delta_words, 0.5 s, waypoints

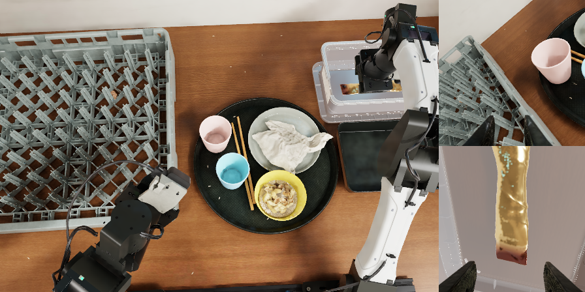R 361 815 499, -3 97 22, 7 22 -97, 49. L -113 676 211, 22 41 89, 79 45 -41, 23. Camera 885, 0 93 37, 100 0 0

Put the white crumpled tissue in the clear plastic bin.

R left 23 up 110 near 37 tipaway 8 cw 1 tipright 2 open 1 L right 0 close 1
